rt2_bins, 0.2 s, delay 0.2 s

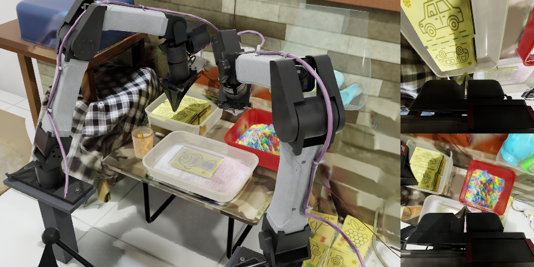R 318 -52 164, 73 21 -65, 28 -96 1, 0. L 354 151 99, 19 -3 -98, -18 -98 0, 0. Camera -569 -419 721, 74 39 -55, 48 -88 1

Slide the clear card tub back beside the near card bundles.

0 128 128 128 128 128 128 255 127 128 119 128 128 128 255
